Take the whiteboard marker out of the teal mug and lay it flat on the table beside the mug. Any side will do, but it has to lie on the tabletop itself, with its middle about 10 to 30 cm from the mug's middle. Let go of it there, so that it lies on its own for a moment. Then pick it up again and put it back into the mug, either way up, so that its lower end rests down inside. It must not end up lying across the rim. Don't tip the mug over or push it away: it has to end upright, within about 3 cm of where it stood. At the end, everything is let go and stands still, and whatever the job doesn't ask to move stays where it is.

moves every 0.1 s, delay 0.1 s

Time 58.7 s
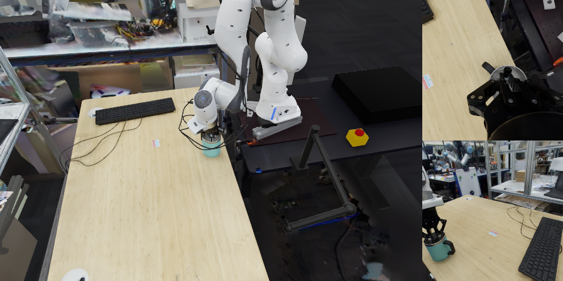C545 R500740496510592539597499477016e540578509

R501501496499501502514
R501501496499501502506
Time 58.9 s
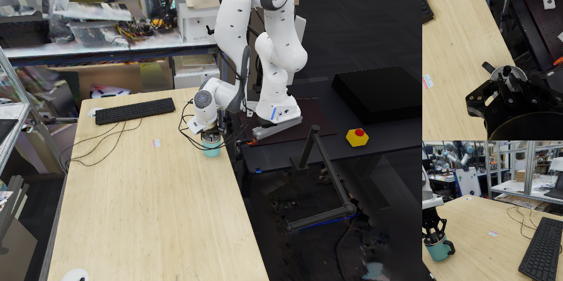C545 R500740496510592539597499477027e540578509

R502501496
R503501498
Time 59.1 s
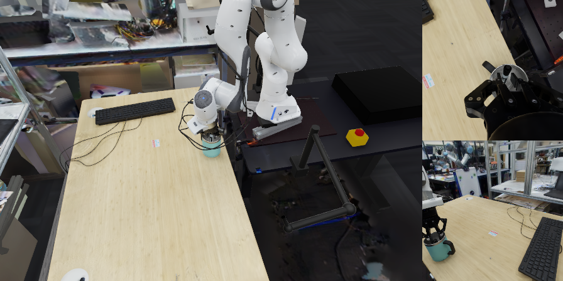C545 R500740495509592538597500477031e540578509

R503500499
R502500501
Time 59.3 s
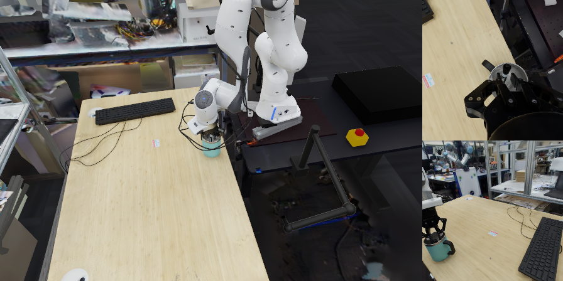C545 R500740495509592538597501477031e540578509

R502500502
R501500502
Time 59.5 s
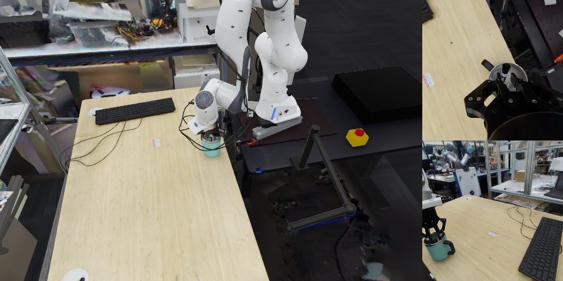C545 R500740495509592538597501477030e540578509

hold
R500492500
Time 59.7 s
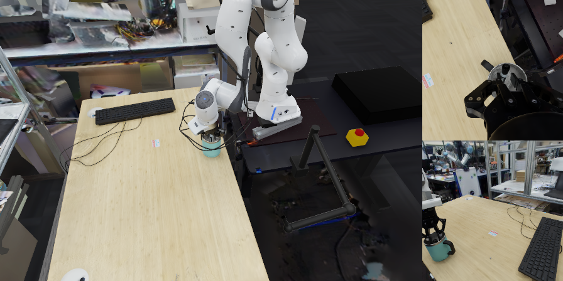C545 R500740495509592538597501476030e540578509

R499485498
R499472495
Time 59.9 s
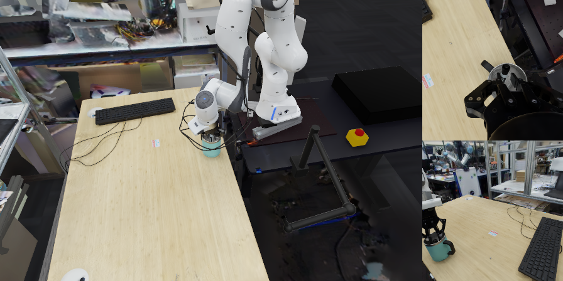C545 R500740495508592538597501476030e540578509

R499459493
R501444491
